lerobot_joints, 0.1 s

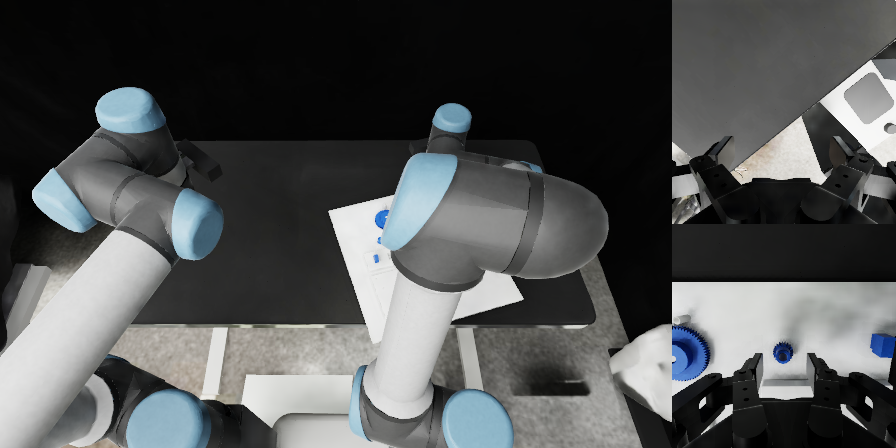R joints -195 -69 110 -131 -90 -32, 565 -267 58, 0 0 -100, 28 -96 0, 40. L joints -204 -116 117 -89 -90 17, 326 253 288, -4 2 -100, -66 -75 1, 85. Camera -81 -32 942, 54 1 -84, 0 -100 -1
{"right_j1.pos": -195.5, "right_j2.pos": -68.8, "right_j3.pos": 109.8, "right_j4.pos": -130.9, "right_j5.pos": -90.2, "right_j6.pos": -31.6, "right_grip.pos": 47, "left_j1.pos": -203.9, "left_j2.pos": -115.6, "left_j3.pos": 117.0, "left_j4.pos": -88.8, "left_j5.pos": -90.0, "left_j6.pos": 17.4, "left_grip.pos": 100}

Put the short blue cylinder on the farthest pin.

{"right_j1.pos": -195.3, "right_j2.pos": -67.8, "right_j3.pos": 110.4, "right_j4.pos": -132.5, "right_j5.pos": -90.2, "right_j6.pos": -31.4, "right_grip.pos": 48, "left_j1.pos": -203.9, "left_j2.pos": -115.6, "left_j3.pos": 117.0, "left_j4.pos": -88.8, "left_j5.pos": -90.0, "left_j6.pos": 17.4, "left_grip.pos": 100}
